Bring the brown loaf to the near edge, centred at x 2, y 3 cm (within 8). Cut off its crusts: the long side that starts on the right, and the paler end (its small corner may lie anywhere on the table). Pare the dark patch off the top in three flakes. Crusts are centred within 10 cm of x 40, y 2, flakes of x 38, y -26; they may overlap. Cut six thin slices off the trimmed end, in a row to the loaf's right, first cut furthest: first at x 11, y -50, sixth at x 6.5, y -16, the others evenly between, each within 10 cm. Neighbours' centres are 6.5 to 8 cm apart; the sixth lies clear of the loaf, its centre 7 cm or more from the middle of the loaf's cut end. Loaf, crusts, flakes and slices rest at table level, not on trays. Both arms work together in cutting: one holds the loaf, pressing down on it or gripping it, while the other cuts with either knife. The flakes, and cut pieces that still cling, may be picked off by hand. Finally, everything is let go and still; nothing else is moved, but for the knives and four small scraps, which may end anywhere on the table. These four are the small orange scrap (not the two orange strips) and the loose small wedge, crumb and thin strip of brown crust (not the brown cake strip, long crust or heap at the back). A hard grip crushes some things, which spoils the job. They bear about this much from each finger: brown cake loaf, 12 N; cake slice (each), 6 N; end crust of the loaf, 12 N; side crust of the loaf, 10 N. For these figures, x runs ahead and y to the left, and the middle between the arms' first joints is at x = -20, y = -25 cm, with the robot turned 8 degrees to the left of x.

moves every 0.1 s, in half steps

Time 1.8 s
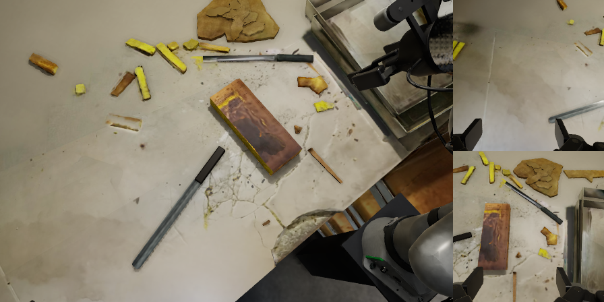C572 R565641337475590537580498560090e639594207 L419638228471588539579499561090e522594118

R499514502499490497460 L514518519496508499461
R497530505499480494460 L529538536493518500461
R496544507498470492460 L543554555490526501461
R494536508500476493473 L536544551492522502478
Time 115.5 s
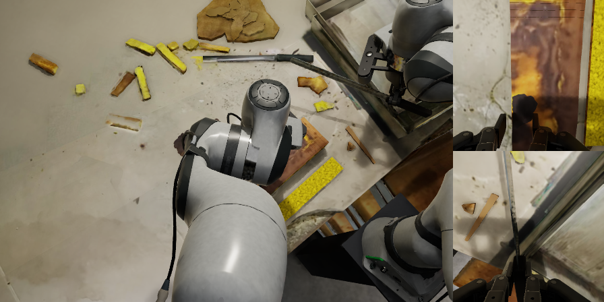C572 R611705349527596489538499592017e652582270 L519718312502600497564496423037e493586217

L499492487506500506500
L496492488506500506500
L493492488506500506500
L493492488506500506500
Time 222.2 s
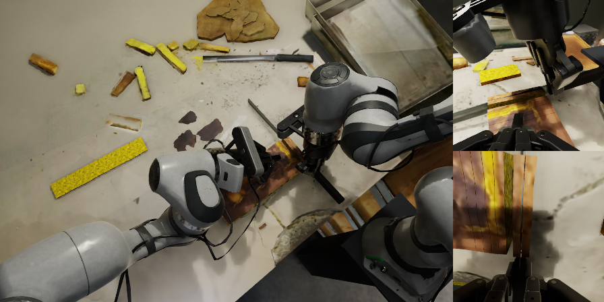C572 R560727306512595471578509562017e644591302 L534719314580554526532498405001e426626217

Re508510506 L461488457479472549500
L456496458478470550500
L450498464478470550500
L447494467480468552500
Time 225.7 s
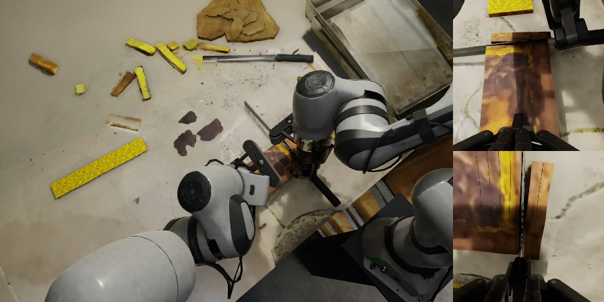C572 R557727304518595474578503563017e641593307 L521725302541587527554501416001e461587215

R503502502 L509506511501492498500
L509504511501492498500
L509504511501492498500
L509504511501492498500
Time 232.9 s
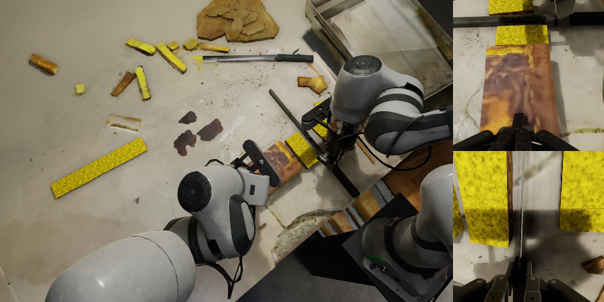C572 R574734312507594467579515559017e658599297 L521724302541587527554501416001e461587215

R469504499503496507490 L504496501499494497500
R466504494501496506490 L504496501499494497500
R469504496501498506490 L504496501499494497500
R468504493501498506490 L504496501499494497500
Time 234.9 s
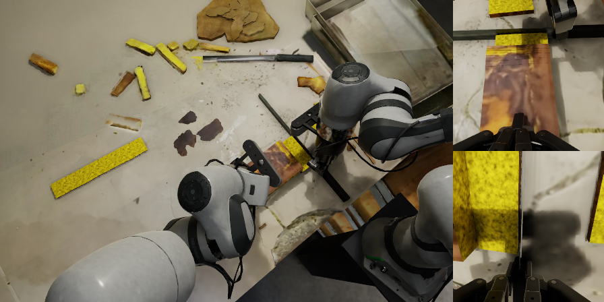C572 R567735309506595468578516561017e659605302 L521724302541587527554501416001e461587215

R494496501 L504496501499494497500
R496496499 L504496501499494497500
R494494498 L504496501499494497500
R492492497 L504496501499494497500
R494488498 L504496501499494497500
R494484498 L504496501499494497500
R495480497 L504496501499494497500
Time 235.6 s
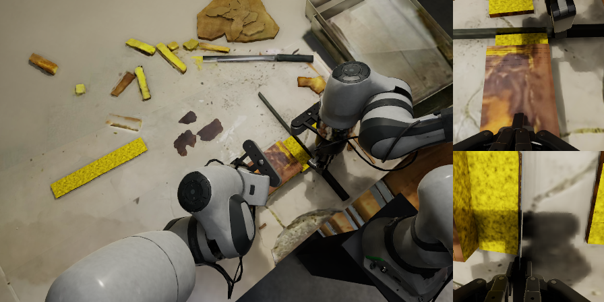C572 R567734310506595469578515561017e660605302 L521724302541587527554501416001e461587215

R496478495 L504496501499494497500
R499476490 L504496501499494497500
R503476485 L504496501499494497500
R505476482 L504496501499494497500
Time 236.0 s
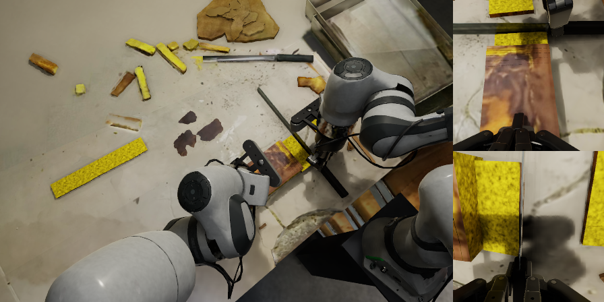C572 R566732311505595471578515561017e661605301 L521724302541587527554501416001e461587215

R505476479494500498490 L504496501499494497500
R506476477494498498490e510498485 L504496501499494497500
R505478474494498498490e510500485 L504496501499494497500
R505480474492498497490 L504496501499494497500
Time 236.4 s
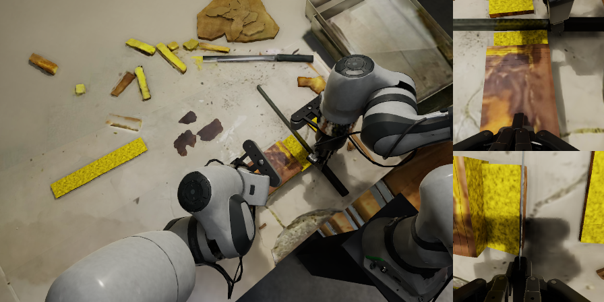C572 R565729312504596471577515562017e662605300 L521724302541587527554501416001e461587215

R505480472492500497490 L504496501499494497500
R505482472492500497490 L504496501499494497500
R502482472492500497490 L504496501499494497500
R505486472492500497490 L504496501499494497500
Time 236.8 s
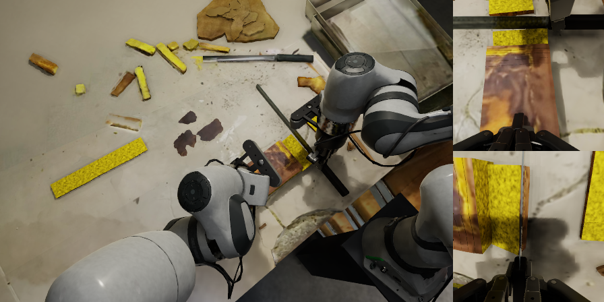C572 R565727311504596471577515562017e663606299 L521724302541587527554501416001e461587215

R505490472494500498490 L504496501499494497500
R506492473494500498490 L504496501499494497500
R506494473494500498490 L504496501499494497500
R506494473492500497490 L504496501499494497500
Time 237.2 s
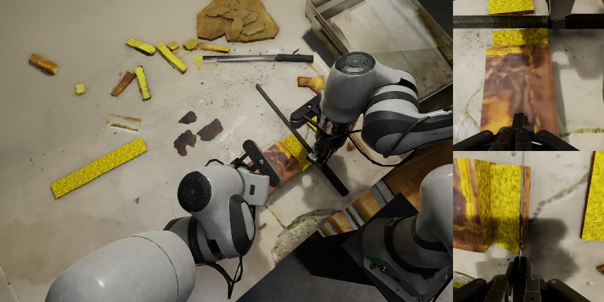C572 R564727311504596471577515562017e663606299 L521724302541587527554501416001e461587215

R506496473492500497490 L504496501499494497500
R507496476494500498490 L504496501499494497500
R507498483 L504496501499494497500
R508500488 L504496501499494497500
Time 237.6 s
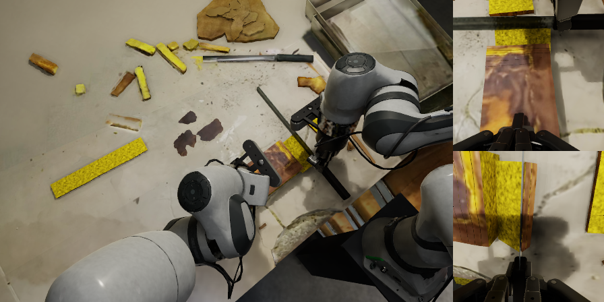C572 R565726308504595468578517560017e663606298 L521724302541587527554501416001e461587215

R507502493 L504496501499494497500
R506504499 L504496501499494497500
R506502509 L504496501499494497500
R504502515 L504496501499494497500
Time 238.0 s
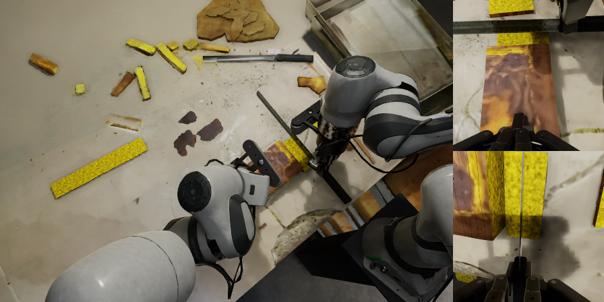C572 R565726306505594467578517561017e663606298 L521724302541587527554501416001e461587215

R504502515 L504496501499494497500
R504502515 L504496501499494497500
R503502514 L504496501499494497500
R504502512 L504496501499494497500
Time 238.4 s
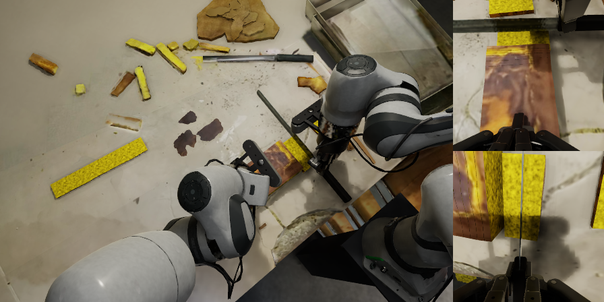C572 R565726307504594467578518561017e663606298 L521724302541587527554501416001e461587215

R503502509 L504496501499494497500
R503502507 L504496501499494497500
R503504502 L504496501499494497500
R503504502 L504496501499494497500
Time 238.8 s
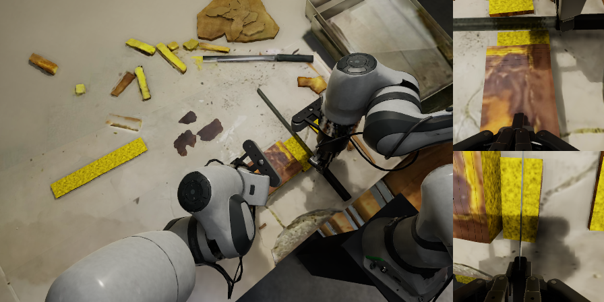C572 R565726308504594467578517560017e663605297 L521724302541587527554501416001e461587215

R504504501 L504496501499494497500
R502504501e477468499 L504496501499494497500
R502502501e458446494 L504496501499494497500
Re442426490 L504496501499494497500
R504502498e428412485 L504496501499494497500
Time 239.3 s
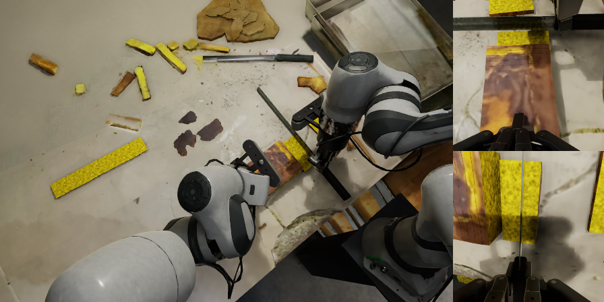C572 R565726308503594467578519560017e660600296 L521724302541587527554501416001e461587215

R505502496e419408481 L504496501499494497500
R504502493503498495490e416412478 L504496501499494497500
R502502494e417420476 L504496501499494497500
R501500496e421430474 L504496501499494497500
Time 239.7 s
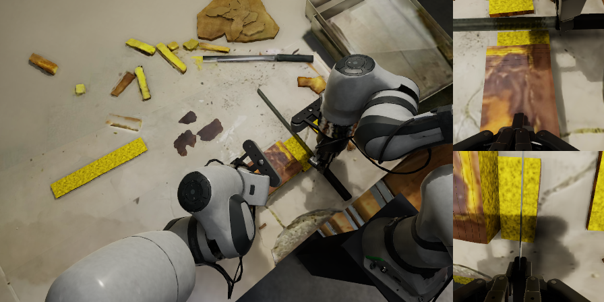C572 R565726308506595468578516561017e648588293 L521724302541587527554501416001e461587215

Re425440471 L504496501499494497500
Re429448469 L504496501499494497500
Re430452468 L504496501499494497500
Re430456465 L504496501499494497500
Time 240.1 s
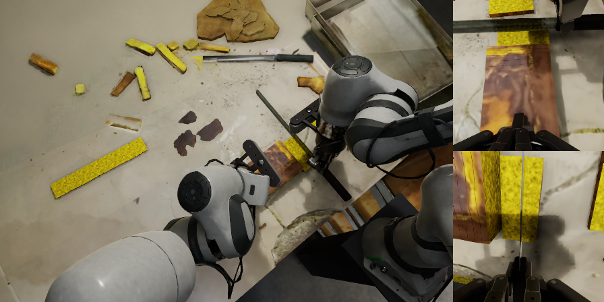C572 R565726308506595468577515562017e636579289 L521724302541587527554501416001e461587215

Re427458461 L504496501499494497500
Re421460459 L504496501499494497500
Re417462459 L504496501499494497500
Re411466457 L504496501499494497500
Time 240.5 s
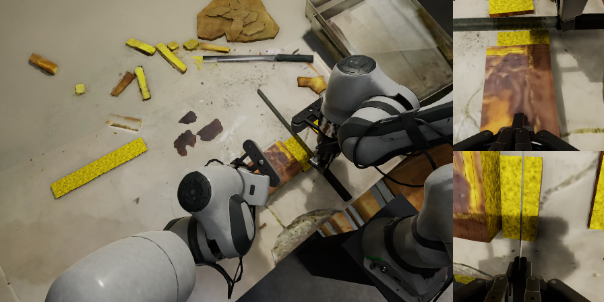C572 R565726307505595468578517561017e625573283 L521724302541587527554501416001e461587215

R501502503e408470458 L504496501499494497500
R499502504e406474456 L504496501499494497500
R499502504e407478455 L504496501499494497500
L504496501499494497500
